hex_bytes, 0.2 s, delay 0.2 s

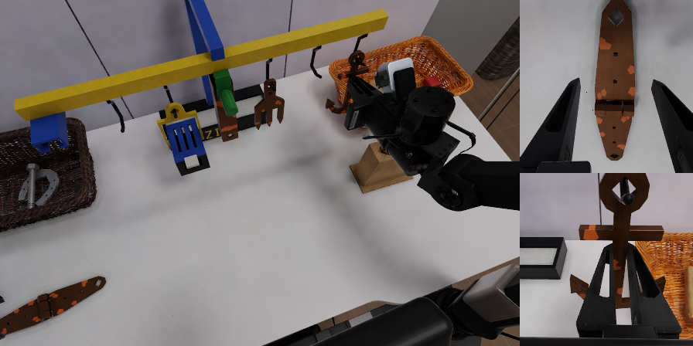R 171 451 414, -34 17 93, 94 2 34, 11. L -446 604 32, -6 99 -10, -42 6 90, 57. Camera 655, 0 89 46, 100 0 0

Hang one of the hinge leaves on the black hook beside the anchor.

8047FB8028007FB7F4BBD8008008008008008006D2
